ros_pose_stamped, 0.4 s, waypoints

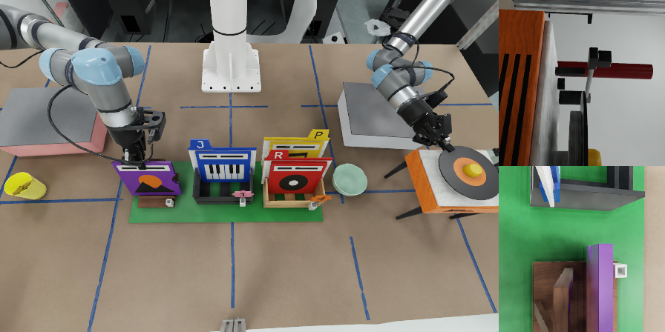R 546 -264 168, 28 -2 -96, 96 -2 28, 10. L 553 628 237, 93 36 1, -1 0 100, 4. Camera 853 14 801, -42 6 -91, 5 100 4
right_pose: {position: {x: 0.5460, y: -0.2638, z: 0.1679}, orientation: {x: 0.709, y: 0.690, z: 0.095, w: 0.105}}
right_gripper: {position: 0.0100}
left_pose: {position: {x: 0.5533, y: 0.6280, z: 0.2366}, orientation: {x: 0.399, y: 0.579, z: 0.585, w: 0.403}}
left_gripper: {position: 0.0036}

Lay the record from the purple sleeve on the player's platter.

right_pose: {position: {x: 0.5440, y: -0.2638, z: 0.1746}, orientation: {x: 0.709, y: 0.690, z: 0.096, w: 0.104}}
right_gripper: {position: 0.0250}
left_pose: {position: {x: 0.5421, y: 0.6244, z: 0.2372}, orientation: {x: 0.401, y: 0.581, z: 0.584, w: 0.401}}
left_gripper: {position: 0.0141}
